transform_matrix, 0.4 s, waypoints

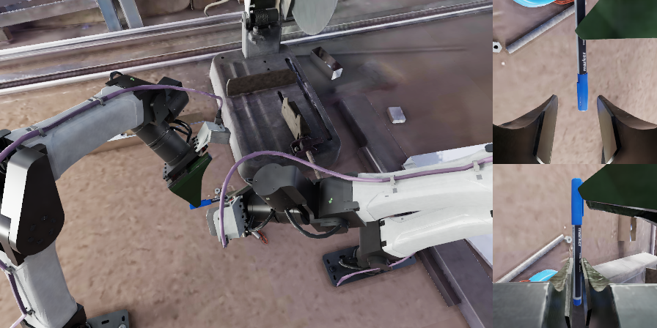R 177 -42 112, 48 70 -52, 72 3 69, 9. L 200 27 119, -45 -50 -74, -85 -1 53, 44. Camera -125 5 717, 52 -14 -84, -26 -97 0
right matrix: -0.503 0.720 0.479 0.177 0.709 0.026 0.705 -0.042 0.495 0.694 -0.523 0.112; gripper: 0.009
left matrix: 0.277 -0.848 -0.452 0.200 -0.863 -0.014 -0.504 0.027 0.421 0.530 -0.736 0.119; gripper: 0.044

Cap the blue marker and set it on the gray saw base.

right matrix: -0.492 0.718 0.493 0.178 0.714 0.008 0.700 -0.042 0.499 0.696 -0.516 0.114; gripper: 0.000
left matrix: 0.298 -0.885 -0.358 0.224 -0.864 -0.090 -0.495 0.089 0.406 0.457 -0.792 0.156
